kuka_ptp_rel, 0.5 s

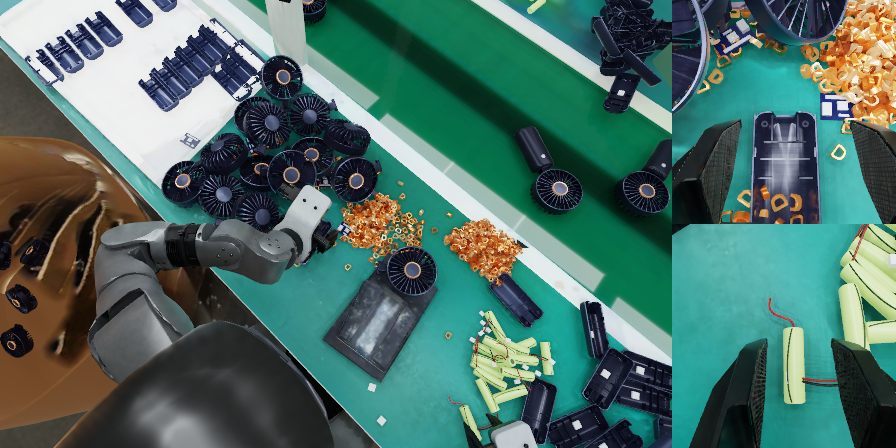R joints 12 -68 -2 -7 28 10 57, 202 -223 50, 30 59 -75, 89 -46 -1, 33. L joints -12 54 -24 -36 -91 30 69, 265 170 53, 67 11 -73, 16 -99 0, 59. Camera 117 -10 708, 23 23 -95, 70 -72 0

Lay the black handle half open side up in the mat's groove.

R: GRIP(31.9)
L: PTP_REL {A1 2.28, A2 -1.82, A3 -1.66, A4 3.23, A5 5.83, A6 -1.68, A7 -4.34}
L: GRIP(57.8)
